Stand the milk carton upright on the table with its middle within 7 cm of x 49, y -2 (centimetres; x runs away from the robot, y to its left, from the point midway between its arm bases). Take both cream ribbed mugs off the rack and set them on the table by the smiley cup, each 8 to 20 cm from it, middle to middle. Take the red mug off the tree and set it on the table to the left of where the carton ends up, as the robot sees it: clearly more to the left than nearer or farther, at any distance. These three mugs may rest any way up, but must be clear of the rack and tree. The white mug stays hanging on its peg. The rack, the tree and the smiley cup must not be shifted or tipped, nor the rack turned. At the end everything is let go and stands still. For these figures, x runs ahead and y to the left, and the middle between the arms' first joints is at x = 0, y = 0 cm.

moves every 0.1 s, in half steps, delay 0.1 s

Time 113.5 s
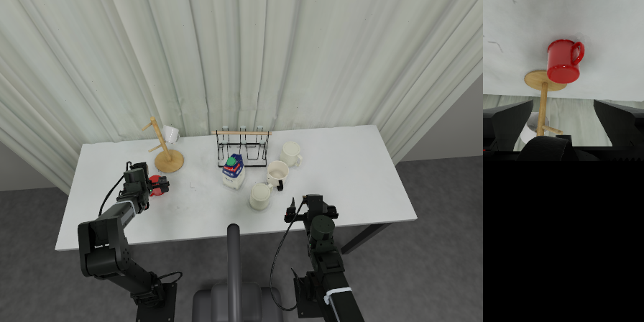C558 R558721351497535593400501497083 L411746376488575565402500481083

hold
hold
hold
hold
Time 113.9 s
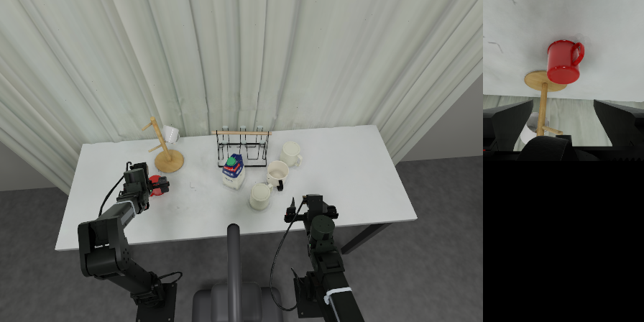C558 R558721351497535593400501497083 L411747376488575564402500481083

hold
hold
hold
hold
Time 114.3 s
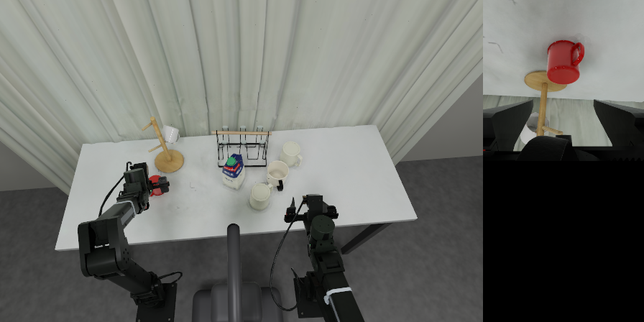C558 R558721351497535593400501497083 L411747376488575564402500481083

hold
hold
hold
hold
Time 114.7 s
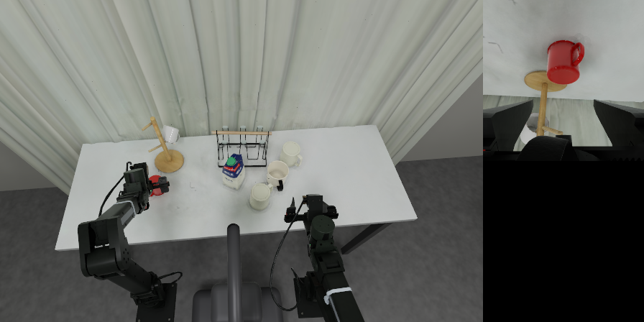C558 R558721351497535593400501497083 L411747376488575564402500481083

done
